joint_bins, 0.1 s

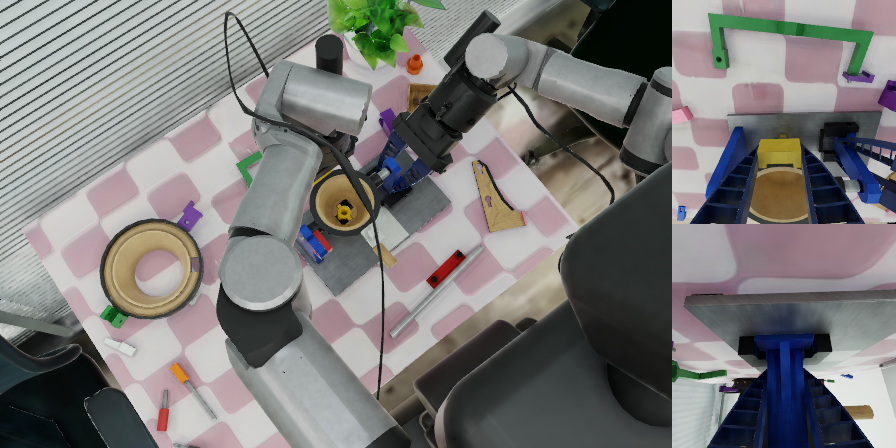R joints -41 -36 38 -58 -101 65 -4, 386 -75 48, -4 71 -71, -100 -5 0, 32. L joints -85 23 -76 -56 83 80 36, 443 25 129, 0 0 -100, 5 -100 0, 38. Camera 153 208 1120, 20 -15 -97, -59 -81 0

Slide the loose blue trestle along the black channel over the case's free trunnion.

128 128 128 128 128 128 128 0 128 128 128 128 128 128 128 0
